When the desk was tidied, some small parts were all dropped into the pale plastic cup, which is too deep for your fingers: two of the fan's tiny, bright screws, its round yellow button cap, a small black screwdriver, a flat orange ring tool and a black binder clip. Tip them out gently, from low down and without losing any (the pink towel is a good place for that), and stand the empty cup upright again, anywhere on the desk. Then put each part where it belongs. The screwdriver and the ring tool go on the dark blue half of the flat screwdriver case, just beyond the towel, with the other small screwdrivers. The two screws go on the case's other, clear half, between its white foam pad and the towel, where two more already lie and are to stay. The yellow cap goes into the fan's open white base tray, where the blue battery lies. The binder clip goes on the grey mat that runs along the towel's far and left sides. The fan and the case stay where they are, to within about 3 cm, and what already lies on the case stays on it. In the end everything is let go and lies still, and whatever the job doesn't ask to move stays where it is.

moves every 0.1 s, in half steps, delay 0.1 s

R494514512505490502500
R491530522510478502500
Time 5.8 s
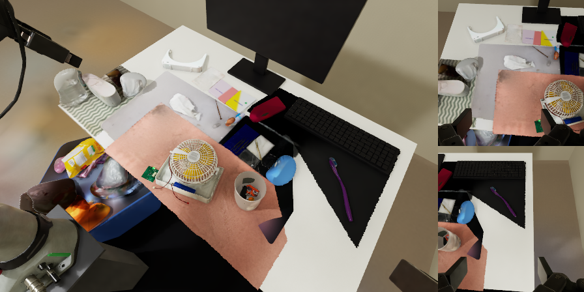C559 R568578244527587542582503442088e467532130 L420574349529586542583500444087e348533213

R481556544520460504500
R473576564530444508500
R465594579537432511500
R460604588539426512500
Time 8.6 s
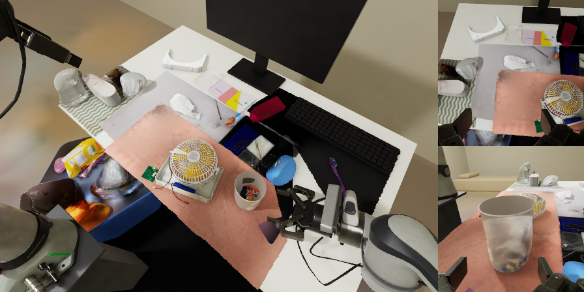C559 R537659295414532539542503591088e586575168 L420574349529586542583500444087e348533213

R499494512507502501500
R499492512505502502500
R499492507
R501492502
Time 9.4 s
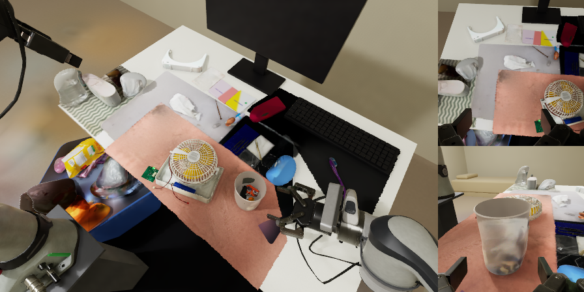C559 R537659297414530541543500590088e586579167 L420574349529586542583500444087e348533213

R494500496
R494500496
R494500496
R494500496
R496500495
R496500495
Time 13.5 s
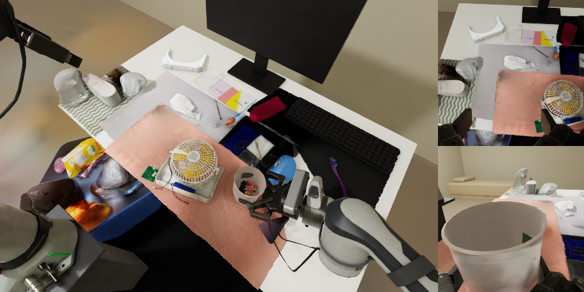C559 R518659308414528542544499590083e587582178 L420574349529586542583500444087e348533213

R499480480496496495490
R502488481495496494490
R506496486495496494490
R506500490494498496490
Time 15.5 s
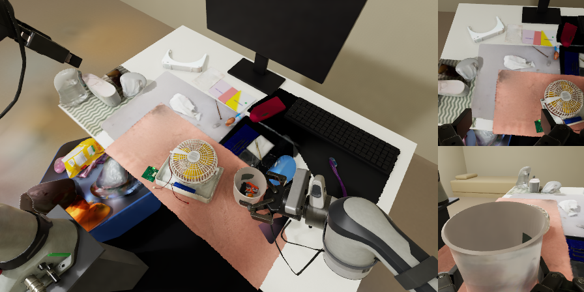C559 R518657306414531540543501591083e587577177 L420574349529586542583500444087e348533213

hold
hold
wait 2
R498500492489500501490
R497500488478502504490
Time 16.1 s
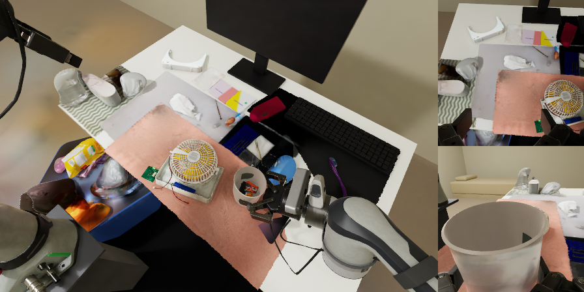C559 R518656306414530540543501590083e587578177 L420574349529586542583500444087e348533213

R493500477453504509490
R489502468435504512490
R491504458419504512490
R494508450410502510490
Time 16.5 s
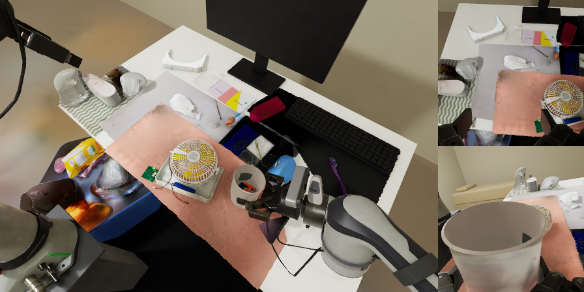C559 R516656306413529539545518588083e587577178 L420574349529586542583500444087e348533213

R496510446404502508490
R498508445401502508490e466382563
R500508445401502508490e465396561
R501506446404504508490
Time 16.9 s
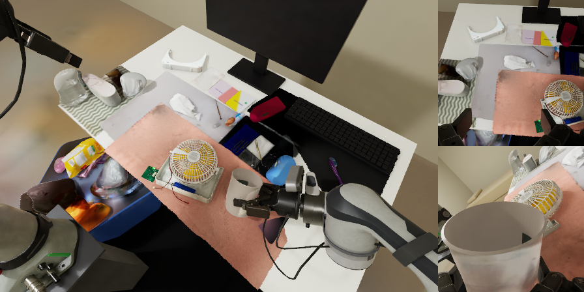C559 R512656300409533525541563566083e584566186 L420574349529586542583500444087e348533213

R502504448405506510490
R502504450405506510490
R504502458409506509490
R506500466414506506490
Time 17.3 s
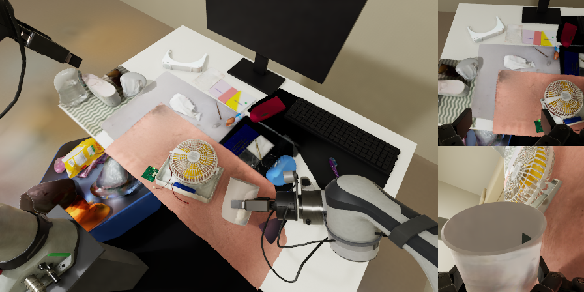C559 R510656293406532511534590528083e582559193 L420574349529586542583500444087e348533213

R513502480425504492490e465444552
R519502493434502479490e457436554
R522502500441498469490
R525502501442496463490
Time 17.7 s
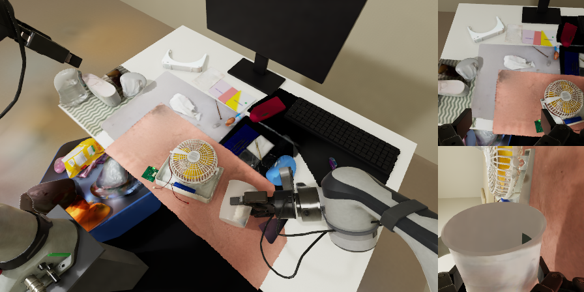C559 R509657292406533503532594492083e579556200 L420574349529586542583500444087e348533213

R527504496448490461490
R530502492451488459490
R531500487456486459490
R532498484459484460490
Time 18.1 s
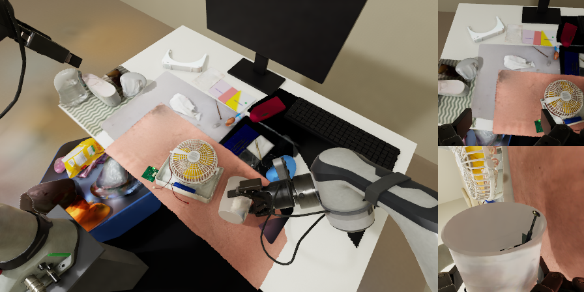C559 R508658294410543492543585469083e573550209 L420574349529586542583500444087e348533213

R532494480460484459490
R534492479461484461490
R533490477463482460490e455464535
R533488475464482462490e462474532
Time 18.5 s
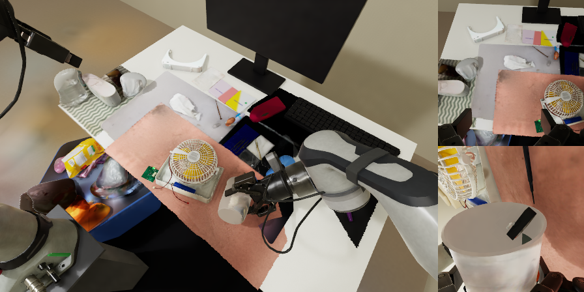C559 R508658292417551477555571456083e567546216 L420574349529586542583500444087e348533213

R533486475465482464490
R531484476466482466490
R531484476466480466490
R530486479467480465490e480504532
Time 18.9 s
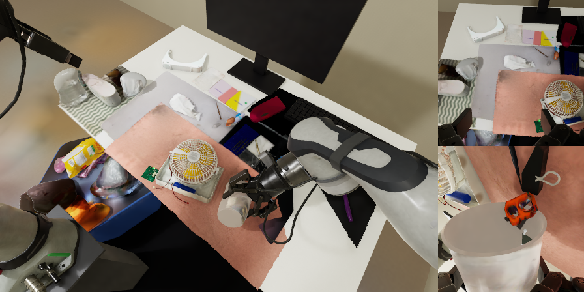C559 R508657289425554461566555450083e563545221 L420574349529586542583500444087e348533213

R530484479468478466490e488516530
R527484482468480471490
R523486487468480475490
R522492490467482478490
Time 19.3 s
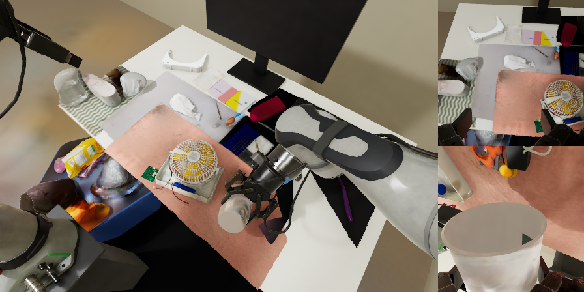C559 R509655285436556447577539449083e560545225 L420574349529586542583500444087e348533213

R521494492467480478490e505568542
R521496492465480479490e507580543
R518494496469482482490
R518494500471484485490
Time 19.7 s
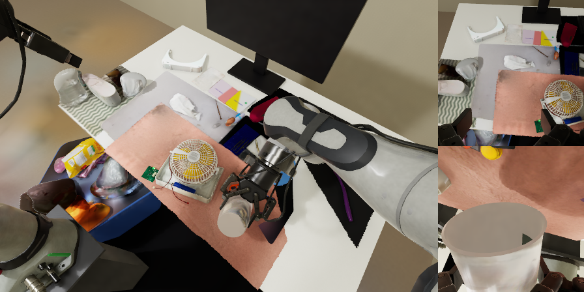C559 R509653280448549430585523453083e559552232 L420574349529586542583500444087e348533213

R520496506480488487490e504562527
R520496510489492487490e505542515
R520494513496496491490
R523490511498498492490
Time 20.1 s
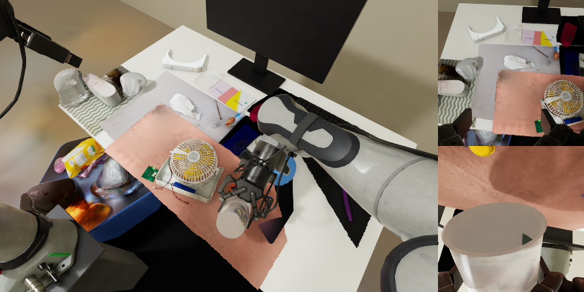C559 R508654280453542423588516455083e559560236 L420574349529586542583500444087e348533213

R521484501511504495490
R516480492521508497490
R505476478538518504490e571442386
R501474457551524509490e583418340
